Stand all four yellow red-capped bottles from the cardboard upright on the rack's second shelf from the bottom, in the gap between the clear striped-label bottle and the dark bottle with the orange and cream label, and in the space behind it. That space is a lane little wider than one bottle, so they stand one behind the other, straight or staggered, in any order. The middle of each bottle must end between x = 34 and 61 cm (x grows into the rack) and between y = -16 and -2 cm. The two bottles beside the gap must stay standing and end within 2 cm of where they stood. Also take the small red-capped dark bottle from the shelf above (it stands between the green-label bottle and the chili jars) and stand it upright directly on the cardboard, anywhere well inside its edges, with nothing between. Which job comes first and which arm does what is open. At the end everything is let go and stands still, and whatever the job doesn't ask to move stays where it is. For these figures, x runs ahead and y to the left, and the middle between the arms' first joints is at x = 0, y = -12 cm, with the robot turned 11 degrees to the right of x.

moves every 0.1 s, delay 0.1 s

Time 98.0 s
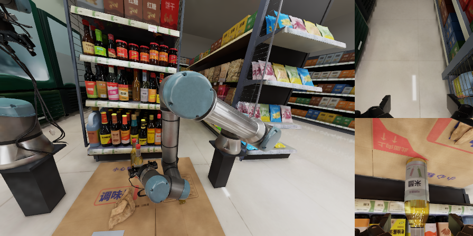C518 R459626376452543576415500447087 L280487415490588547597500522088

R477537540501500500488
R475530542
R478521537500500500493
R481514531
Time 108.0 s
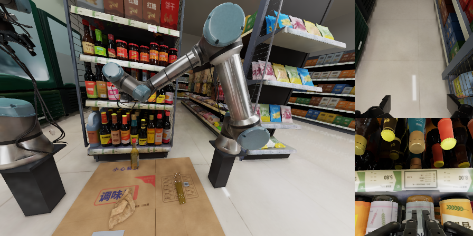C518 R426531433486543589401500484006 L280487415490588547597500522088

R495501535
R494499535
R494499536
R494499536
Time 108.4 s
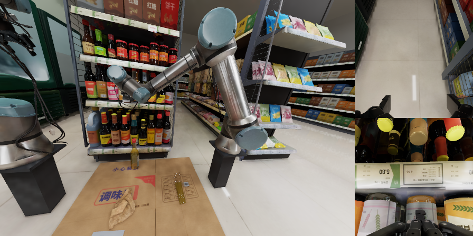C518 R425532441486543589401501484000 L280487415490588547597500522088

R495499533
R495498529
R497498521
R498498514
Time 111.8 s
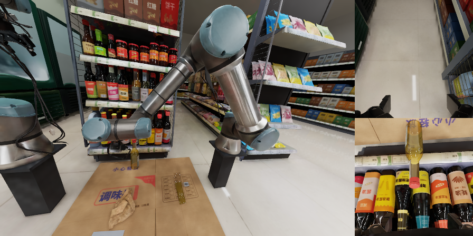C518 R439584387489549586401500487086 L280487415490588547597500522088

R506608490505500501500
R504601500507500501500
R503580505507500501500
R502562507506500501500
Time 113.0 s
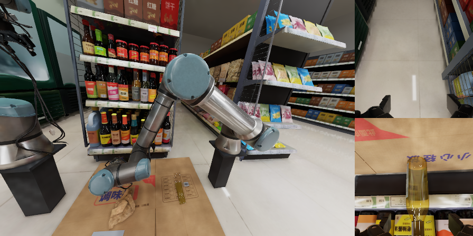C518 R440622385489542590401500488087 L280487415490588547597500522088

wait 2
R500503504
R499507507
R498520518
R497532528
R496540538500500500488
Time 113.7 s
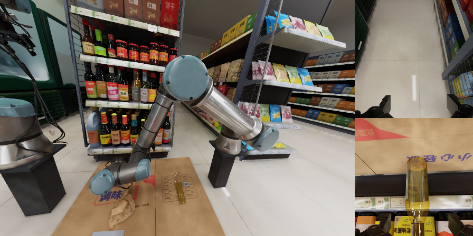C518 R440624387489542590401500488087 L280487415490588547597500522088

R495543545500500500488
R495537549500500500488
R495530551
R496521545500500500493
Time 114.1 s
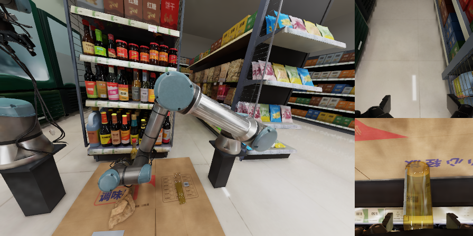C518 R439634397489542590401500487079 L280487415490588547597500522088

R496515538
R498508526500500500460
R499504516500500500460
R499502509500500500460
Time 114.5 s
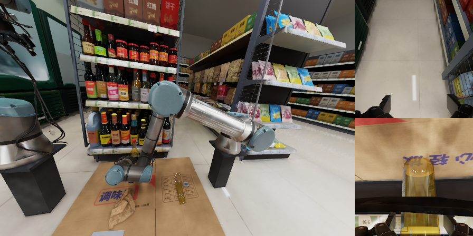C518 R438638406489542590401500487075 L280487415490588547597500522088

R500501505
R500501502500500500460
R500501501500500500460
R500501501500500500460
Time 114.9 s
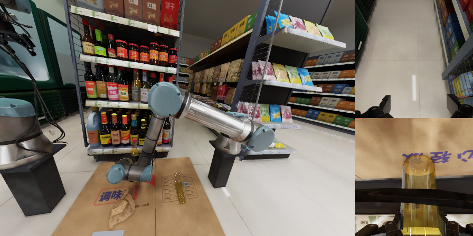C518 R437638408489542590401500487057 L280487415490588547597500522088

R500501500500500500460
hold
hold
hold
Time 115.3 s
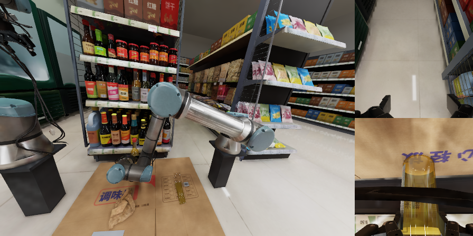C518 R437638408488542590401500487057 L280487415490588547597500522088

hold
R502496495
R503490492
R504474485498500499490
R505458478497499499490
R502434480493498499490
R501418483489497499490
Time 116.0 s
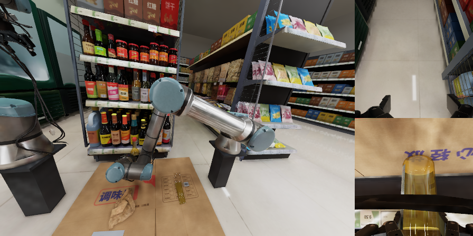C518 R438633405489543590401501487057 L280487415490588547597500522088

R499404490487497498490
R498395495486497498490
R497390501486497498490
R496388505487497498490
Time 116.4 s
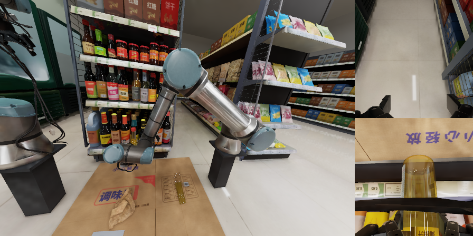C518 R438612402488552585401501485057 L280487415490588547597500522088

R495387507488498498490
R494386509489498499490
R493386509490498499490
R493385510490498499490
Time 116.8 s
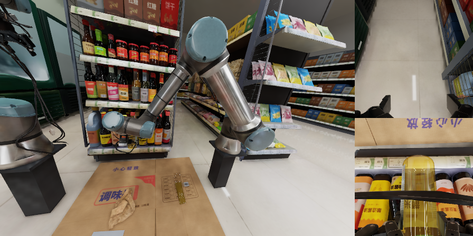C518 R436586404487561578401501483057 L280487415490588547597500522088

R493385510490498499490
R492384510490498499490
R493384510490498499490
R493385510490498499490
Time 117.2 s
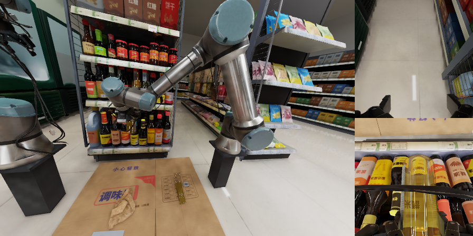C518 R434560407487567573402501481057 L280487415490588547597500522088

R494394509491498499490
R495404508492498499490
R497421506493498499490
R498436504495499500490
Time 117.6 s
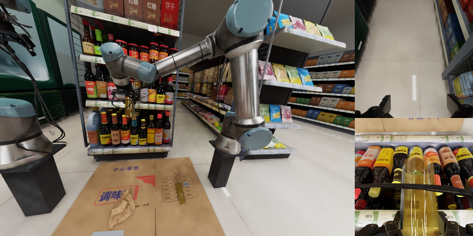C518 R432535409487573567402501479057 L280487415490588547597500522088

R499455503496499500490
R500471501
R500482500
R501490500
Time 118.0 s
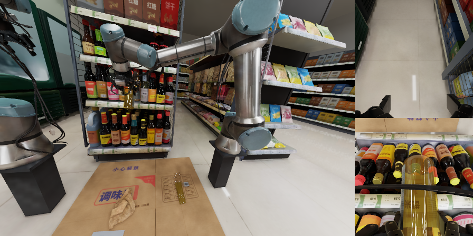C518 R431524410486575564402501478057 L280487415490588547597500522088

R501493499
R501495499
R501496499
R501497499
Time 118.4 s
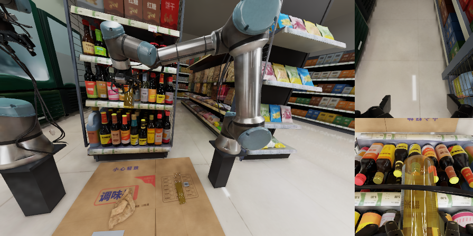C518 R431522410486576564402501478057 L280487415490588547597500522088

hold
hold
hold
hold
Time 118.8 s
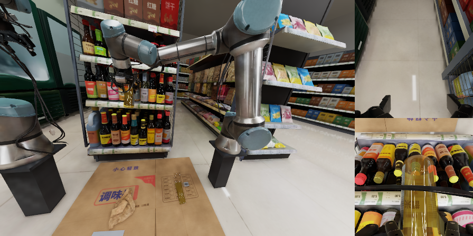C518 R431521410486576564402500478057 L280487415490588547597500522088

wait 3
R499501504
R498501508
R495501518
R493501528
R491502539501501500490
R488501547
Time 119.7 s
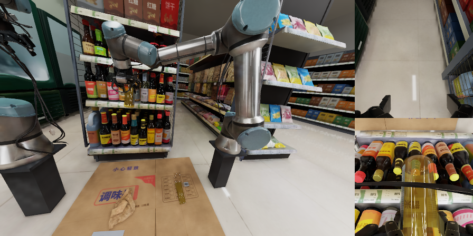C518 R430521413486576564402500478057 L280487415490588547597500522088

R487501552
R487501553
R489496548502500500490
R490491541
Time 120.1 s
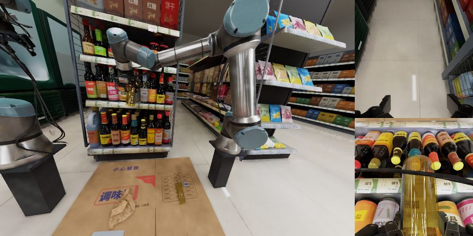C518 R427521426486575565402500479057 L280487415490588547597500522088

R492485533504500501490
R494480527506500501490
R495483525511500502490
R495488525516500503490
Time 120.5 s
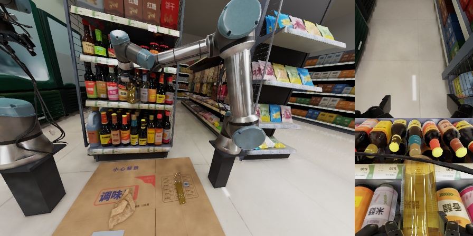C518 R425518433486573567402500479057 L280487415490588547597500522088

R495493525519500504490
R495498525521500504490
R495500524522500504490
R496501523522500504490
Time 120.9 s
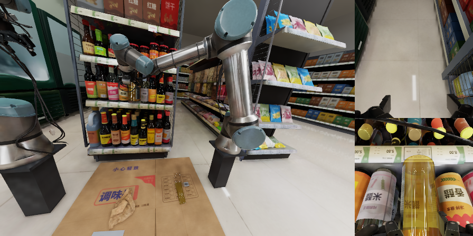C518 R424515440483560578402500478057 L280487415490588547597500522088

R497503520520501504490
R498505517517501503490
R499507513513501502490
R499508510510500502490
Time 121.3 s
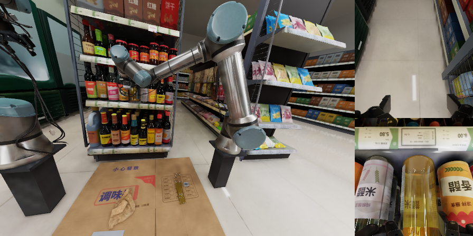C518 R423515444481547586402500479057 L280487415490588547597500522088

R499507507506500501490
R500506504504500500490
R500504502
R500503501
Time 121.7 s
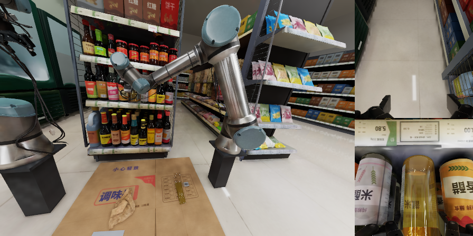C518 R422517446481541589402500479057 L280487415490588547597500522088

R500503501
R500502500
hold
hold
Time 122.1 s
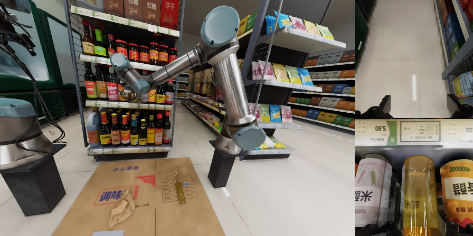C518 R422517446481541589402501479057 L280487415490588547597500522088

hold
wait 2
R500500500499500500514
R500500500499500500509
R502500493500500501509
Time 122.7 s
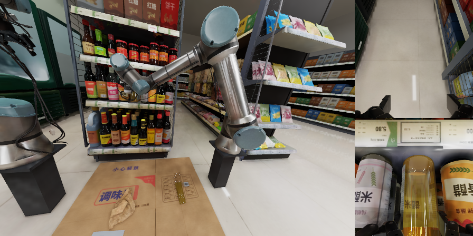C518 R422517446481541589402501479057 L280487415490588547597500522088

R503500486500500500509
R506500471500500501509
R509499459
R510494450500499500500
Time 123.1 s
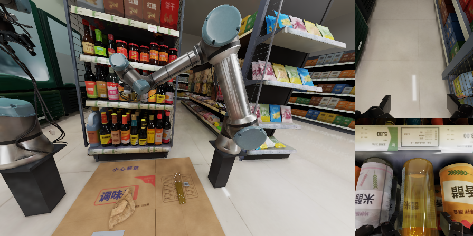C518 R423518442481541589402500479066 L280487415490588547597500522088

R510489445
R506470444500496500500
R503451445501494500500
R498430446501492501500
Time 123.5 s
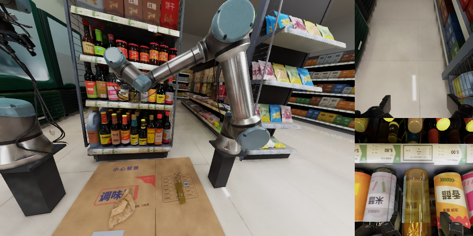C518 R425515430480541589402501478066 L280487415490588547597500522088

R495412447501490501500
R490400451502488501500
R487393455502487501500
R481389468503486502492
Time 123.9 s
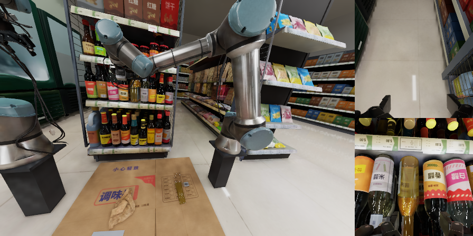C518 R424496418473540588404501470066 L280487415490588547597500522088

R476386479504485503492
R469387497506485503492
R463388511507485504490
R462396520508486504495
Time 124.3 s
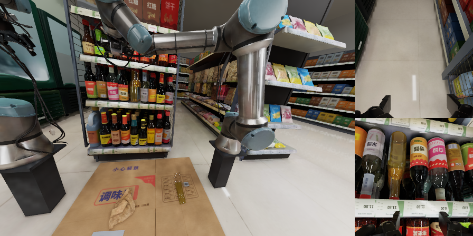C518 R418470412462537585409500459060 L280487415490588547597500522088

R461406527508487504500
R468426524507490503500
R475443520505492503500
R483463514504495502500
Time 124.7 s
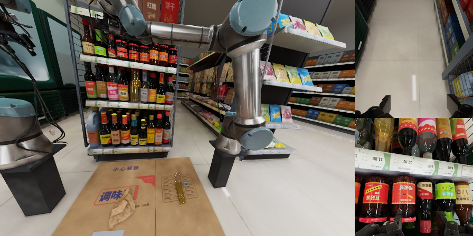C518 R410447417452531582414500450056 L280487415490588547597500522088

R490478509502497501500
R494489505
R497495503
R498498502
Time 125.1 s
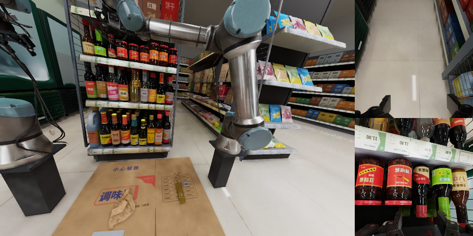C518 R407440420449528581415500447057 L280487415490588547597500522088

R498499501
R499500501
hold
hold
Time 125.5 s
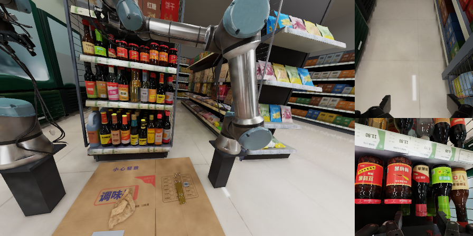C518 R406440420449528581416500447057 L280487415490588547597500522088

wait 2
R497500503
R494500507
R486501517
R479500525
R472501533501500501500
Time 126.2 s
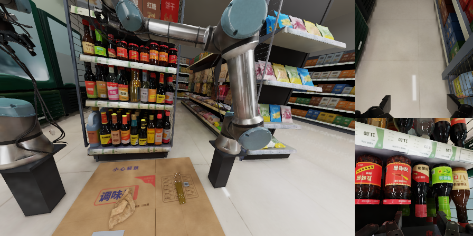C518 R405440422449528581415500447057 L280487415490588547597500522088

R467501539
R468502540
R470502539
R473503537
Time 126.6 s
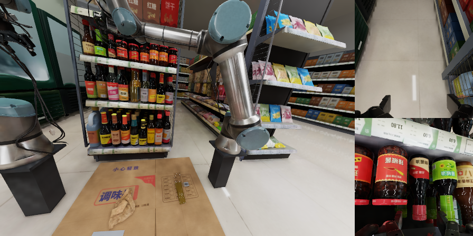C518 R397440430449528581415500447057 L280487415490588547597500522088

R475504535
R480504530
R483504525
R489502518500500500460
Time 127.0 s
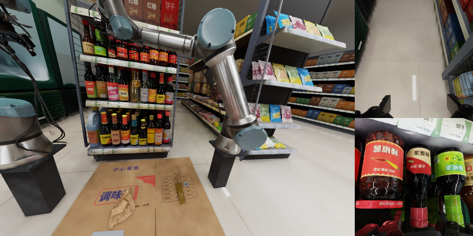C518 R391441439449527581415500447057 L280487415490588547597500522088

R493500511500500500460
R496500506500500500460
R498500503
R499500501500500500460
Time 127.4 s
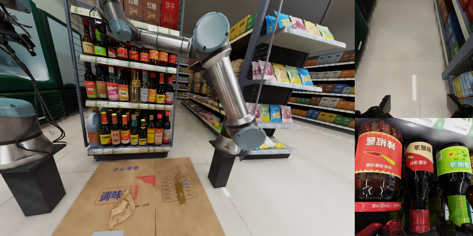C518 R389442442449527581415500447041 L280487415490588547597500522088

R500500500500500500466
R500500500500500500471
R500500500500500500471
R500497497500500500471
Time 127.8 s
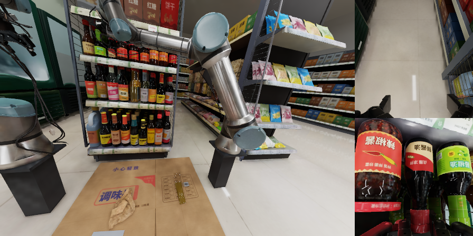C518 R389442442449527581415500447028 L280487415490588547597500522088

R499495493
R501493481
R503492468
R505492457
R507492449
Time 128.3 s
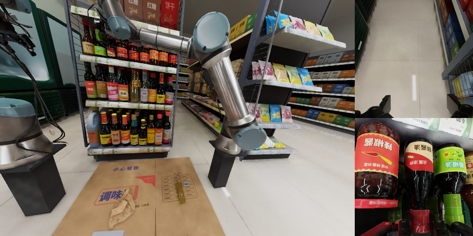C518 R389441439449528581415500447028 L280487415490588547597500522088

R512492441499500500490
R515493435498500499490
R521499424496500498490
R527503414495501497490
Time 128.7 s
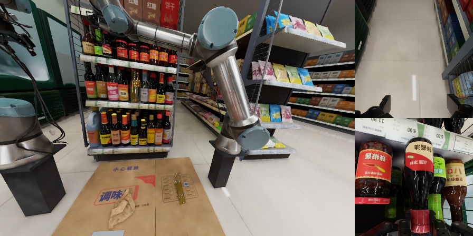C518 R391440425449529581416500446028 L280487415490588547597500522088

R534522419495502497490
R540540427495504497490
R545565445496506498490
R549584461496508499490
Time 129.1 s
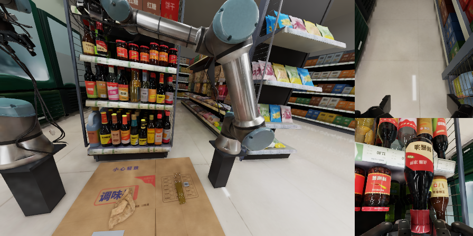C518 R398445407451534580415500448028 L280487415490588547597500522088

R551598473497509499490
R553606480497510499490
R554611484498511499490
R554613486498511500490
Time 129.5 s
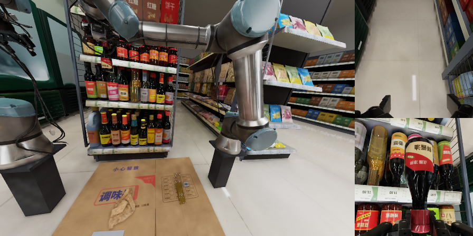C518 R410471398458537583411500455028 L280487415490588547597500522088

R554613486498511500490
R554613487498511500490
R554613487499511500490
R554613487499511500490
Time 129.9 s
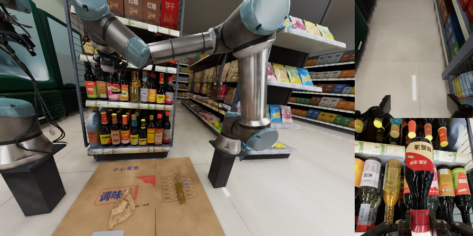C518 R421495396465539585407500462028 L280487415490588547597500522088

R554614487500511500490
R553616487501511500490
R553616487502511500490
R554615487502510500490
